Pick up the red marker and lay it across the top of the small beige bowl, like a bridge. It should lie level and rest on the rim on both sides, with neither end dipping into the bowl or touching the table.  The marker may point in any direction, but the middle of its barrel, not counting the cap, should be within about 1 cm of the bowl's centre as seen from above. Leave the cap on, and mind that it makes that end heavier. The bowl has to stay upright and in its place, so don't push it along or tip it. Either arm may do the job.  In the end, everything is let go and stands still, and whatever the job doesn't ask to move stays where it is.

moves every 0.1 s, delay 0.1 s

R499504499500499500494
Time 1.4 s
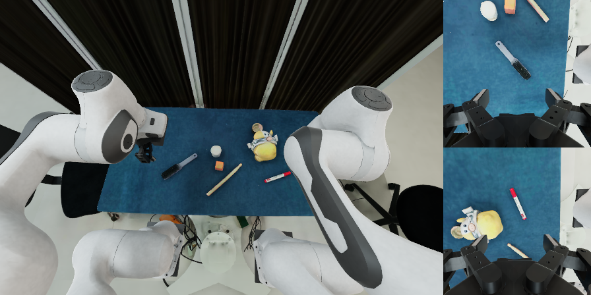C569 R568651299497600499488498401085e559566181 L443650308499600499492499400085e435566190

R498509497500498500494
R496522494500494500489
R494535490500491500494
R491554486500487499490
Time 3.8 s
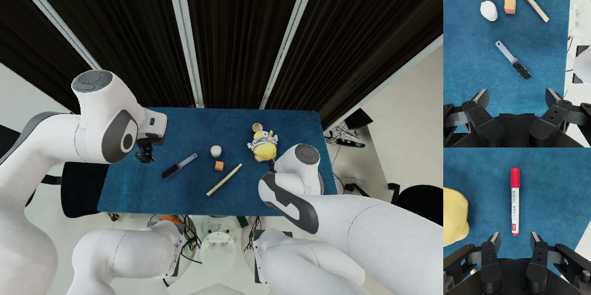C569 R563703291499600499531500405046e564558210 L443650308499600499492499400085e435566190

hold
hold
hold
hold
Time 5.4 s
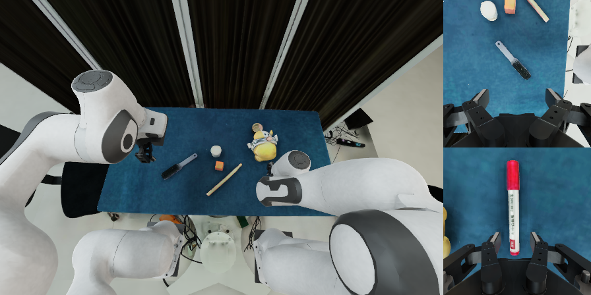C569 R565720292500600499529499404046e563560238 L443650308499600499492499400085e435566190

R503500502
R502498502
R502498501
R502498501
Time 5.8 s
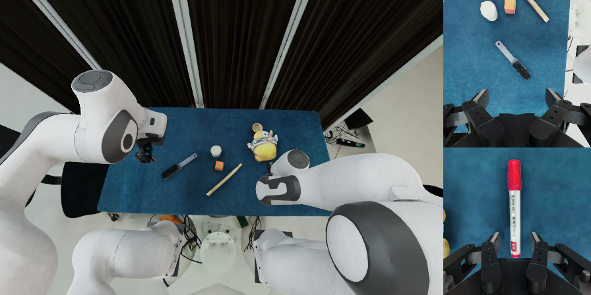C569 R565720292500600499529499404046e563560240 L443650308499600499492499400085e435566190

R502499500
hold
hold
R500499500500499501460
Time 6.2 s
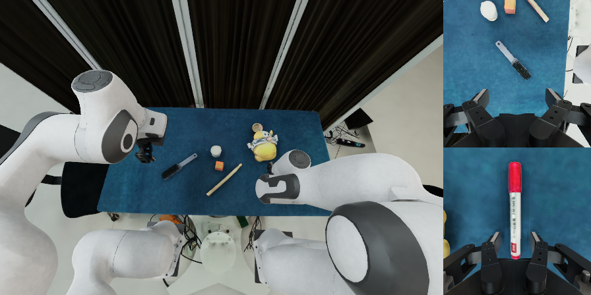C569 R566720292500600499530499405046e563560240 L443650308499600499492499400085e435566190

R499499500500500501460
R499499500500500500460
R498499500500500500470
R498499500500500500485
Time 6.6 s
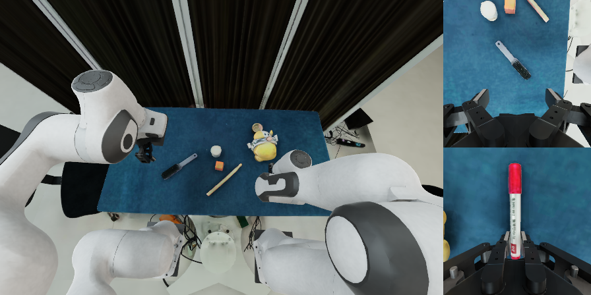C569 R566720292499600499530500405015e563560240 L443650308499600499492499400085e435566190

R498499499500500500485
R499499499500500500485
hold
hold
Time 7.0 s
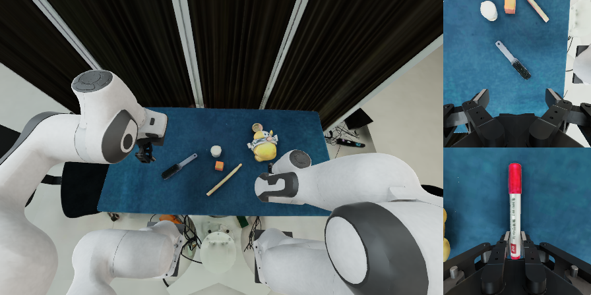C569 R566720293499600499531500405015e563560240 L443650308499600499492499400085e435566190

hold
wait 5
R501494499
R501489499
R501473498
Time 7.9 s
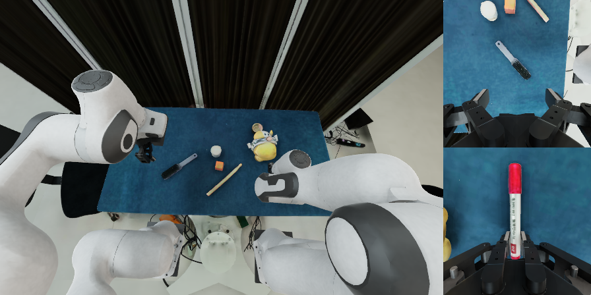C569 R565720293499600499531500405015e563560237 L443650308499600499492499400085e435566190

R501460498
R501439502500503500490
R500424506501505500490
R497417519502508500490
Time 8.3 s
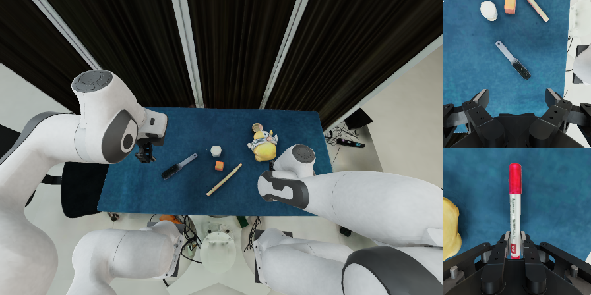C569 R565707293499600497528497404015e564558221 L443650308499600499492499400085e435566190

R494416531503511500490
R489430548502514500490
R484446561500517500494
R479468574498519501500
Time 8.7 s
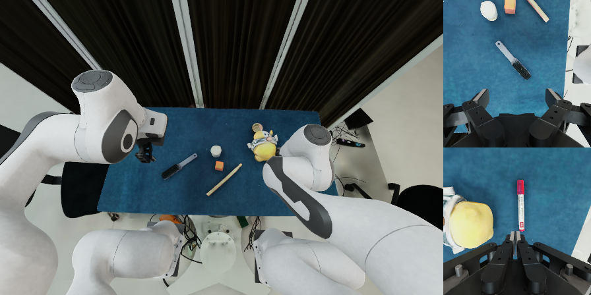C569 R564682304501600503515502401001e563559203 L443650308499600499492499400085e435566190

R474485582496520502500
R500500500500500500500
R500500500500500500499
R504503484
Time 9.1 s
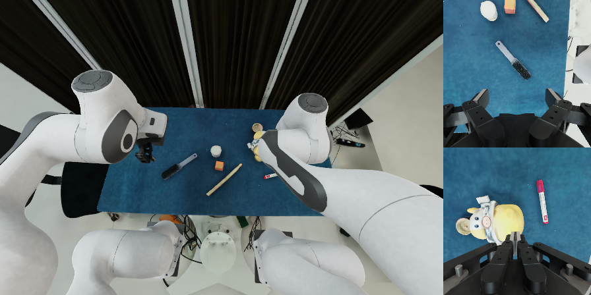C569 R561676318503600503502503400001e562558208 L443650308499600499492499400085e435566190

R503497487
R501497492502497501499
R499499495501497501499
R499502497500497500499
